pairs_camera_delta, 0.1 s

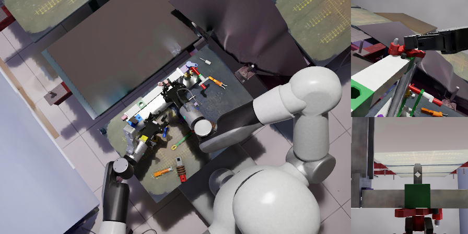R -29 -122 1083, -50 -67 55, -82 57 -5, 13. L -56 -5 1171, 53 -78 34, 84 41 -37, 23. Camera 1302, 0 -8 -100

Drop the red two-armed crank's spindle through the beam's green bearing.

R: position x=+0 y=+0 z=+0 grip=+15 | L: rotation rx=+0.0 ry=-0.1 rz=+0.0 grip=-1
